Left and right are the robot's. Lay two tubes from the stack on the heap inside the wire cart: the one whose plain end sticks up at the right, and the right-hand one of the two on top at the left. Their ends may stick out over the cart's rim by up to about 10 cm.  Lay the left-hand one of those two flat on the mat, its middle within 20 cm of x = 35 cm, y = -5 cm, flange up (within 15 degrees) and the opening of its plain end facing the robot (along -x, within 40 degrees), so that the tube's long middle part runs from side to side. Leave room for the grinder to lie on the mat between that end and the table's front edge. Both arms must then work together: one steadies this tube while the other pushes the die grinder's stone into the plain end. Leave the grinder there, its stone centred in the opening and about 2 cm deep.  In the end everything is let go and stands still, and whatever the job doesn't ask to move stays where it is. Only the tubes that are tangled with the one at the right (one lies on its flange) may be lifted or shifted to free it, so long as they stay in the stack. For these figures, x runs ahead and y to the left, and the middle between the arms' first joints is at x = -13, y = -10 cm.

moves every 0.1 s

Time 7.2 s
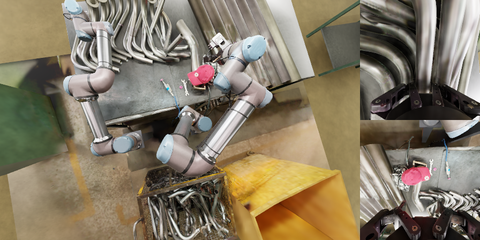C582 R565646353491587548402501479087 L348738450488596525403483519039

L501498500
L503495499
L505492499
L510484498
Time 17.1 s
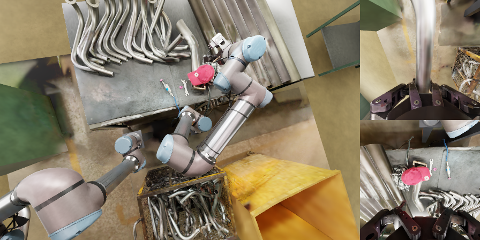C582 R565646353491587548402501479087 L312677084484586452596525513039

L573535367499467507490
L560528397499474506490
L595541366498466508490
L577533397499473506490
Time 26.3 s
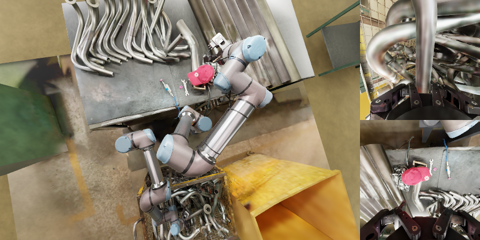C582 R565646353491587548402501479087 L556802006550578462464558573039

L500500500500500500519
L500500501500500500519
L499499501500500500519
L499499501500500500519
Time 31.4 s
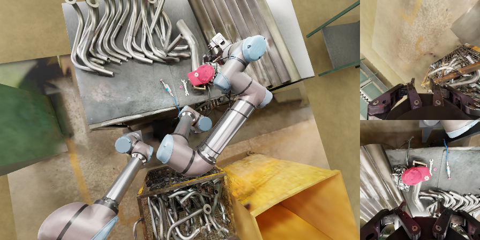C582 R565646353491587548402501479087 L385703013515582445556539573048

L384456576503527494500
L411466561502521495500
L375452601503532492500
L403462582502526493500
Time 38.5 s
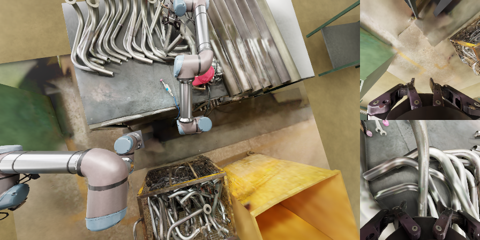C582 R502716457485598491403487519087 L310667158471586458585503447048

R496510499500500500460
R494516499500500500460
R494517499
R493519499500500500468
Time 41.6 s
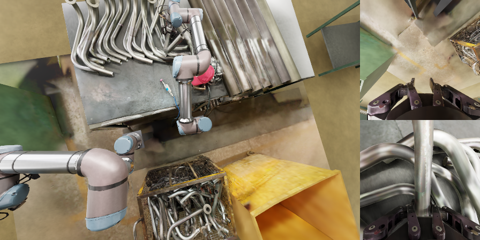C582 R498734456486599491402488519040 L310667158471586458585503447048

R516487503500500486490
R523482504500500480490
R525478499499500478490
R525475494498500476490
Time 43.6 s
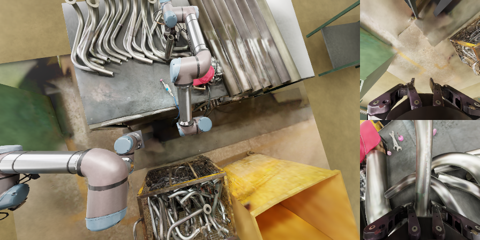C582 R510725436521596484405524519039 L310667158471586458585503447048

R506466475508506506490
R507450481512510511490
R508439487515513514490
R510432494516515517490
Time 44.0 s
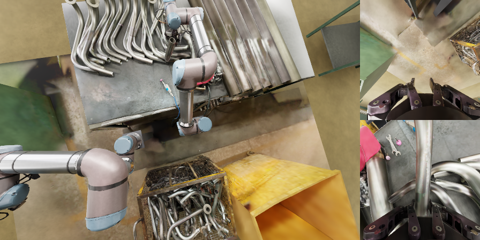C582 R512718431515598489405517525039 L310667158471586458585503447048

R511428498517516518490
R511425501517517519490
R512424502518517520490
R509440502514513515490
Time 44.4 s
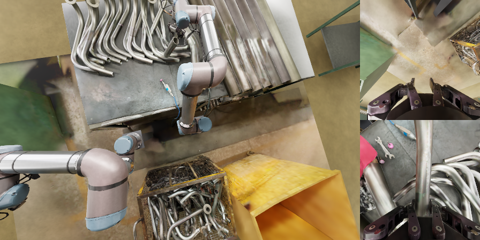C582 R514700431497600503409496541039 L310667158471586458585503447048

R507457502510509511490
R504473501506505506490
R503484501503503503490
R502489501
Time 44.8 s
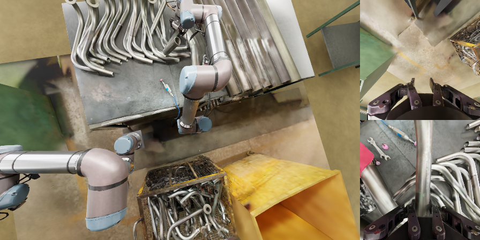C582 R515693431491599509412488545039 L310667158471586458585503447048

R501492501
R501493501
R500495501
R500497501
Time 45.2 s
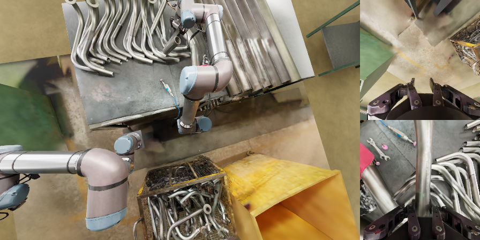C582 R516691431491599510412487546039 L310667158471586458585503447048

hold
hold
hold
hold
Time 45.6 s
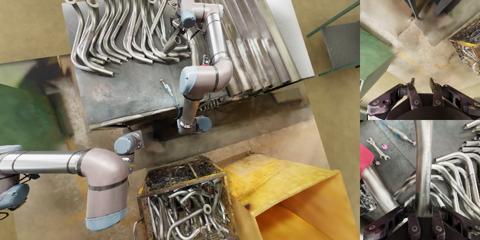C582 R516691431491599510412487546039 L310667158471586458585503447048

R500502499
R500502499
R504501500
R515499502500502500490
R533496504500505501490
R557491507501509501490
R582486507501513501490
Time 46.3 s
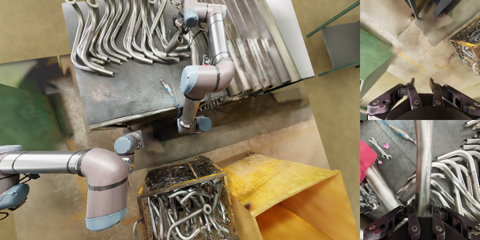C582 R522690432491599511414487549039 L310667158471586458585503447048

R606481506502517502490
R630477503502521502490
R606481500501517502490
R621479494501519502490
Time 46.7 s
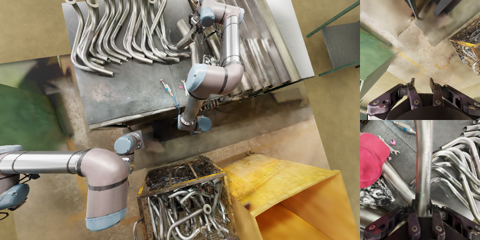C582 R549685434491599513422485561039 L310667158471586458585503447048

R636477484502522502490
R611481485502518501490
R632477474502522501490
R597483478502517501490
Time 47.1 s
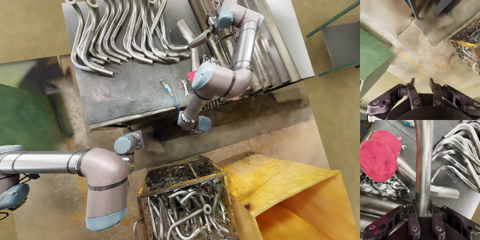C582 R579680430493598516433483573039 L310667158471586458585503447048

R621479465502521501490
R642476449502526502490
R619480455502522502490
R637476437503526502490
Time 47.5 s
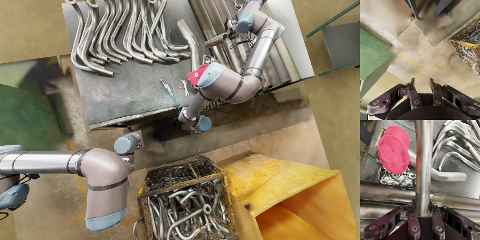C582 R609675421495598519448481583039 L310667158471586458585503447048

R600482450502520501490
R618479430503524501490
R588484444502519501490
R608480421503524501490
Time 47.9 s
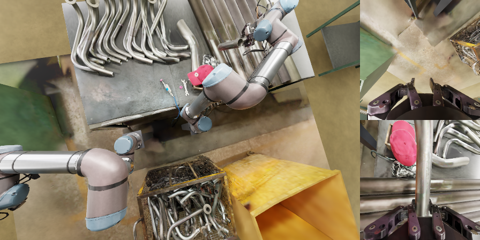C582 R635671406498598522464479591039 L310667158471586458585503447048

R582485437502519500490
R600481412503524500490
R575486430502519500490
R591482404503525500490
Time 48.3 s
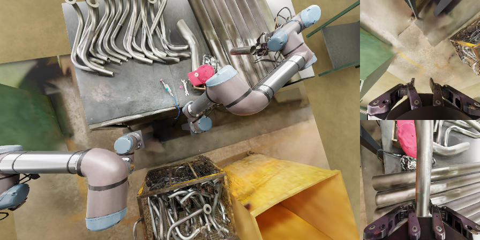C582 R657666388502597524481477596039 L310667158471586458585503447048

R567486424502519500490
R580483397503525500490
R559487420502519500490
R568484393503525500490
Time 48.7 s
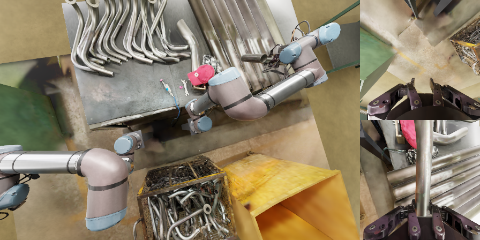C582 R673663369506597525497475597039 L310667158471586458585503447048

R571481371503529499490
R556485391503525499490
R555483372503528499490
R536488406502521499490
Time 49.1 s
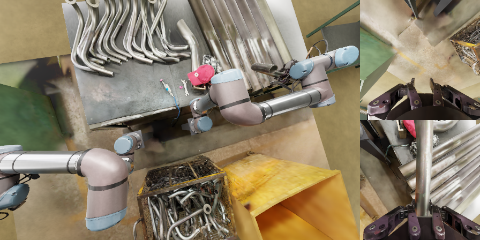C582 R690658339513596525520473594039 L310667158471586458585503447048

R535487387503525499490
R531486372503528498490
R523489395502523499490
R518488382502526498490
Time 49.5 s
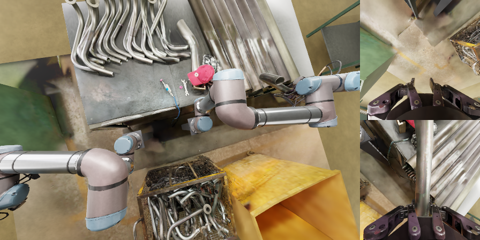C582 R698655311519595524539471587039 L310667158471586458585503447048

R510488377502528498490
R503488368503530498490
R500491396502524498490
R493492398502524498490
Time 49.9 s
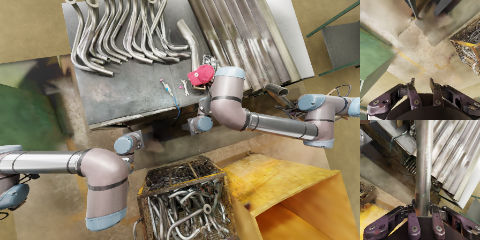C582 R700652283525595520557469576039 L310667158471586458585503447048

R488493403502523498490
R484493402502524498490
R480494406502523498490
R479495415501522498490
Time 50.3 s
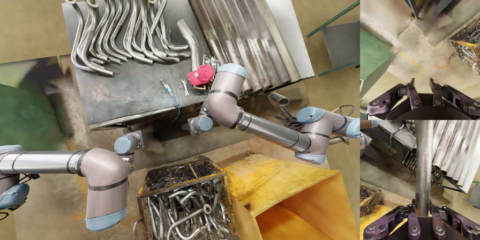C582 R697651262530594517568467565039 L310667158471586458585503447048

R479496429501519498490
R482497444501515498490
R486498461501511499490
R491499475500507499490
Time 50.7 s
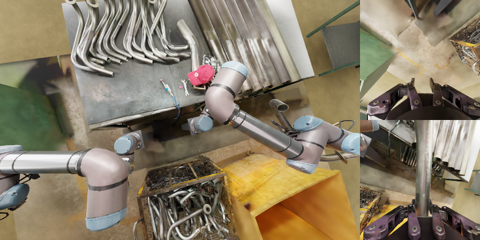C582 R692649245534593512577465553039 L310667158471586458585503447048

R495500486500504500490
R497500493
R499501497
hold
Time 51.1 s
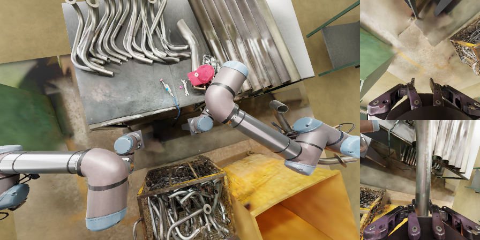C582 R691649242534593511578465552039 L310667158471586458585503447048

hold
R502501493500501499490
R511502476500504499490
R522504446501510499490
R535509409501516498490
R543514366501523497490
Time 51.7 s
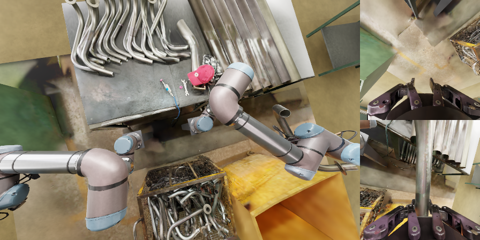C582 R695651231535593509582465546039 L310667158471586458585503447048

R535513384500520498490
R532520351500525497490
R521516386500518498490
R514526345500524497490
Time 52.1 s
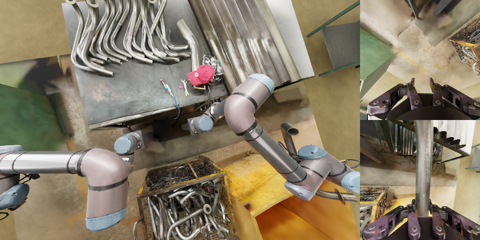C582 R703655199538592502588463529039 L310667158471586458585503447048

R508521378500519498490
R495535330500526497490
R493528366500521498490
R492522398500516498490
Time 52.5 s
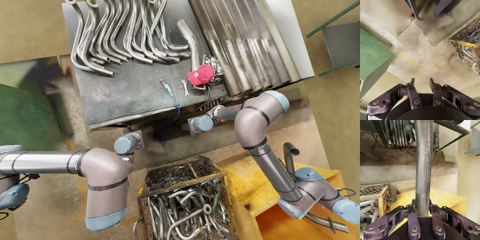C582 R703661165539592495591461512039 L310667158471586458585503447048

R474536358499522497490
R477529388499517498490
R447551327499527497490
R453542361499521498490
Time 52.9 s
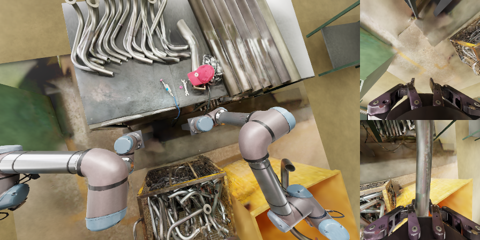C582 R698668139540591489592460500039 L310667158471586458585503447048

R461533394499516498490
R430552357499523497490
R443541389499518498490
R452534410499515498490
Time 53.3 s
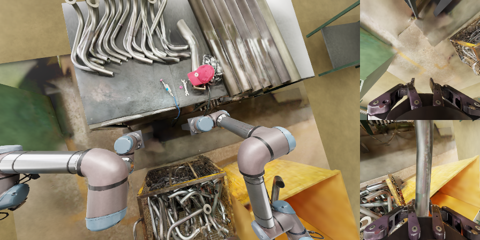C582 R683680104539590481589458482039 L310667158471586458585503447048

R412556372499522497490
R428545399499518498490
R439537418499514498490
R395560386499522498490
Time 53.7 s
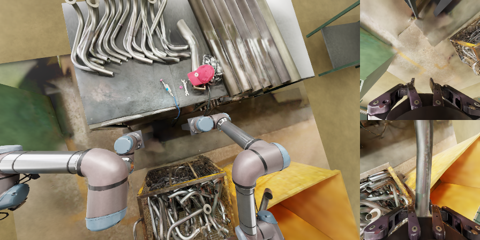C582 R668690082537590475585457470039 L310667158471586458585503447048

R415548411499517498490
R429540428499514498490
R383564403499521498490
R406551425499517498490
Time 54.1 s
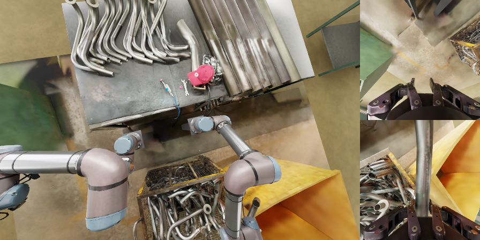C582 R645703059534589469579455458039 L310667158471586458585503447048

R421542439499514499490
R376565422498520498490
R401552440498516498490
R418542452499513498490
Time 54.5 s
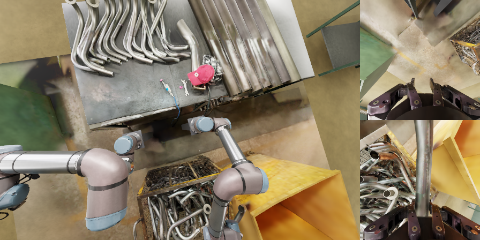C582 R619716042530588464571454447039 L310667158471586458585503447048

R375564442498519498490
R402551456499515498490
R351576447498522498490
R381561461499517499490
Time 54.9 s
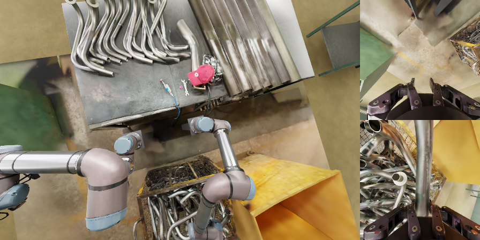C582 R597727032527587459563452439039 L310667158471586458585503447048

R411546472499513499490
R384559474498516499490
R362571477498519498490
R380562482498517499490
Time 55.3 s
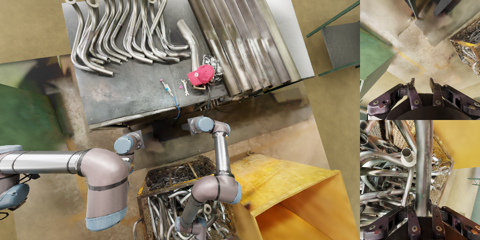C582 R565744023521587455552451430039 L310667158471586458585503447048

R409547489498513499490
R410548494498512499490
R413546497498512499490
R421542499499511499490
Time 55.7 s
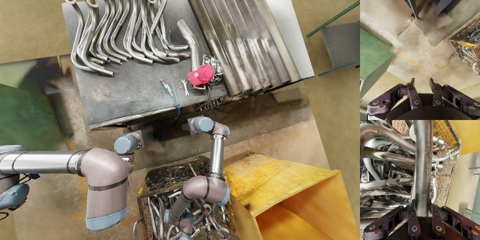C582 R541756022516586451544450425039 L310667158471586458585503447048

R441532500499508499490
R464520500499505500490
R481510499
R491505499
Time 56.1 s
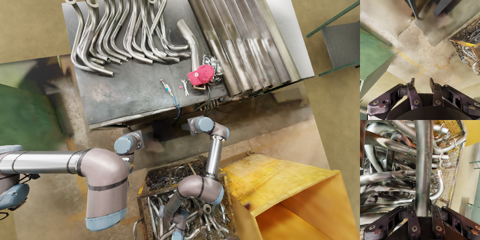C582 R530762022514586450539449423039 L310667158471586458585503447048

R496502499
R498501499
hold
hold
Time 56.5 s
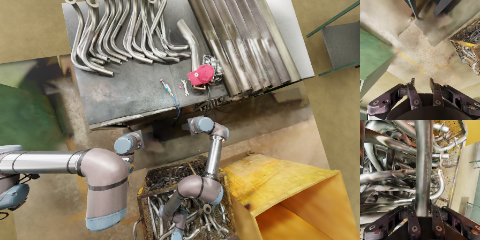C582 R529762022513585450539449424039 L310667158471586458585503447048

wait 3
R500519497
R500561494
R500602493
R501613495
R502592498
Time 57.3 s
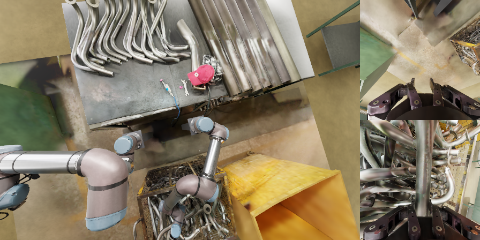C582 R529778020513585450539449424039 L310667158471586458585503447048

R502561500
R502534500
R502516500
R502508500
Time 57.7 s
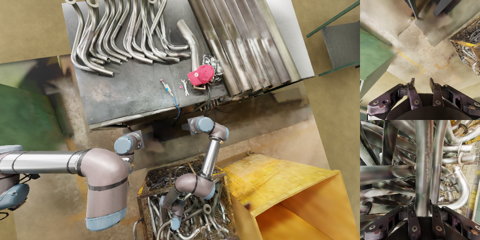C582 R529792020513585450539449424039 L310667158471586458585503447048

R501503500
hold
R500498500
R500497500
R500498500
R500499500
hold
R500500500
R500501500
hold
R500502500
R500503500
R500503500
R500504500
R500505500
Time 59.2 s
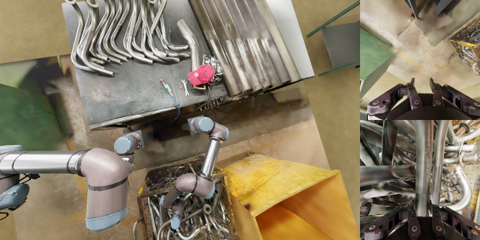C582 R529794020513585450539449424039 L310667158471586458585503447048

R500504500
R500504500
R500505500
R500504500
